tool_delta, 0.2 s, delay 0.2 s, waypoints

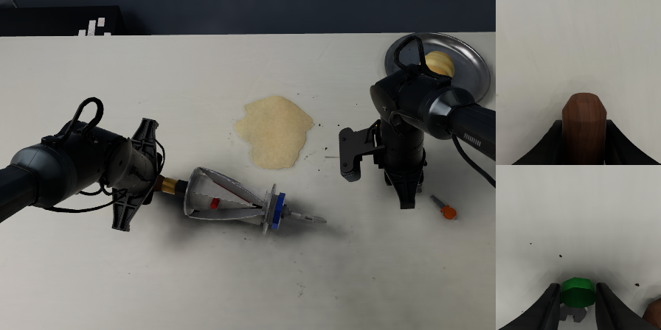R 255 626 327, 29 96 -4, 9 1 100, 24. L -159 604 313, 5 94 32, 23 -33 92, 28. Camera 640, 0 87 49, 100 0 0

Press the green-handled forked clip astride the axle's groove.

R515477454465504493476 L496501500500501499473
